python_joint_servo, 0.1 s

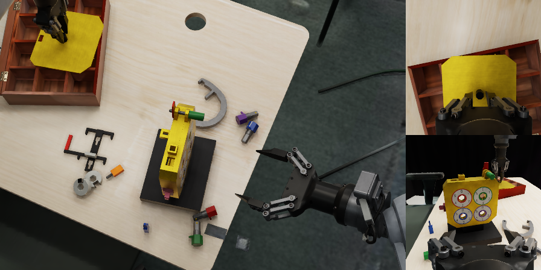R joints -40 61 -6 92 17 -14 -61, 418 81 117, 5 93 -36, 100 -5 0, 90. L joints -24 -40 83 -38 -19 -1 69, 563 550 70, 0 -1 -100, -98 -22 0, 25. Camera 108 33 1015, 35 15 -92, 40 -92 0
right.servo_j([-0.706, 1.069, -0.108, 1.598, 0.291, -0.246, -1.073])
right.gripper.move(0.090)
left.servo_j([-0.423, -0.704, 1.450, -0.658, -0.334, -0.025, 1.213])
left.gripper.move(0.025)

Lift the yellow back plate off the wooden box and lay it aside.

left.servo_j([-0.433, -0.714, 1.508, -0.649, -0.381, -0.033, 1.192])
left.gripper.move(0.026)
